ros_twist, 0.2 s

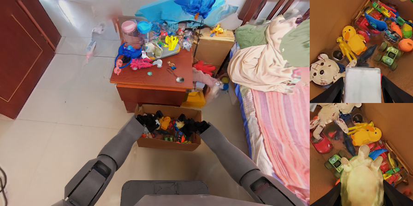R 509 -128 255, 35 41 -84, 77 -64 1, 51. L 533 52 255, 26 -48 -84, -86 -50 2, 51. Base. Camera 161 60 1244, 47 0 -88, 0 -100 0

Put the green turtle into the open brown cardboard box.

right_twist: {linear: {x: 0.002, y: -0.011, z: -0.051}, angular: {x: -0.01, y: 0.02, z: -0.12}}
right_gripper: {position: 0.011}
left_twist: {linear: {x: 0.022, y: -0.018, z: -0.055}, angular: {x: 0.04, y: -0.04, z: 0.15}}
left_gripper: {position: 0.009}
cmd_vel: {linear: {x: 0.000, y: 0.000}, angular: {z: 0.00}}
